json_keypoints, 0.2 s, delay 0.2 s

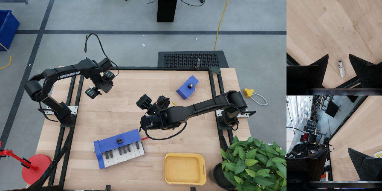R 43 5 213, 75 47 -46, -16 -54 -82, 54. L 171 256 80, -5 -10 -99, -79 62 -2, 55. Camera -293 -2 1013, 42 2 -91, 1 -100 -2
{"right": {"points": [-47.7, -51.2, 267.8, 48.7, 25.4, 243.2, 36.5, -14.7, 182.0]}, "left": {"points": [177.3, 267.6, 199.3, 141.8, 278.7, 79.2, 200.8, 232.4, 80.9]}}

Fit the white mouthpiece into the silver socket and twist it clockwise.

{"right": {"points": [-47.9, -51.2, 267.6, 48.6, 25.6, 243.4, 36.3, -15.0, 181.6]}, "left": {"points": [211.9, 338.1, 169.1, 177.9, 351.7, 48.8, 244.6, 316.6, 49.6]}}
